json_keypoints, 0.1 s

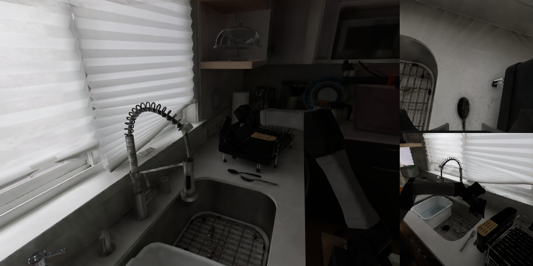R 459 -318 126, 60 -19 -78, 8 -95 29, 46. Camera 239 524 565, 40 -84 -36, -90 -42 -2
{"arm": {"points": [386.7, -295.8, 219.7, 455.9, -286.6, 116.6, 461.2, -350.0, 136.0]}}

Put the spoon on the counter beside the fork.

{"done": true}
